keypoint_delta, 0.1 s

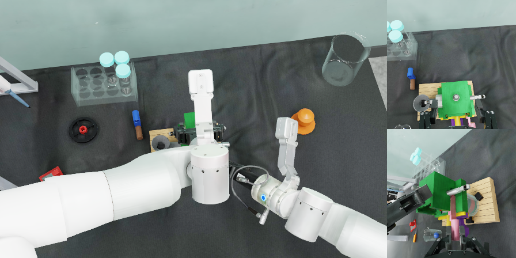R 52 969 400, -61 49 63, 69 71 12, 12. L 10 903 446, -7 72 69, 100 2 7, 61. Camera 1083, 0 90 44, 100 0 0

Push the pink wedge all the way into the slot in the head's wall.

R500500500509509501491491498 L480486500524510480516507504
